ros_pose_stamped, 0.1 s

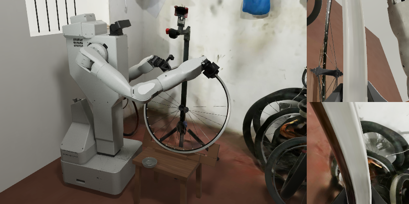R 743 199 891, 24 80 -55, 61 32 73, 21. L 407 247 885, 80 -56 -20, -29 -66 70, 23. Camera 992 -1639 1353, -34 88 -34, 93 36 0
right_pose: {position: {x: 0.7432, y: 0.1994, z: 0.8909}, orientation: {x: -0.344, y: -0.810, z: -0.472, w: 0.055}}
right_gripper: {position: 0.0208}
left_pose: {position: {x: 0.4073, y: 0.2468, z: 0.8854}, orientation: {x: 0.770, y: 0.070, z: 0.485, w: 0.408}}
left_gripper: {position: 0.0230}

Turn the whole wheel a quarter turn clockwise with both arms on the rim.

right_pose: {position: {x: 0.7768, y: 0.1811, z: 0.8779}, orientation: {x: -0.395, y: -0.790, z: -0.464, w: 0.076}}
right_gripper: {position: 0.0147}
left_pose: {position: {x: 0.4455, y: 0.2498, z: 0.9190}, orientation: {x: 0.776, y: 0.082, z: 0.465, w: 0.417}}
left_gripper: {position: 0.0164}
